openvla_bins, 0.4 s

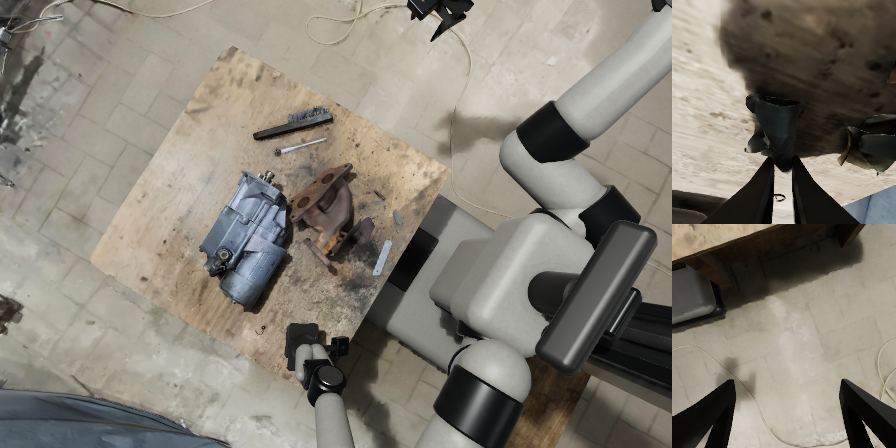R 191 -425 873, -32 34 88, -65 -76 6, 61. L -105 276 986, -36 3 93, -7 100 -6, 10. Camera 1021, 0 -7 -100

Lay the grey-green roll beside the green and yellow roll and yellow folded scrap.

128 128 128 128 128 128 176 127 127 127 128 127 128 14
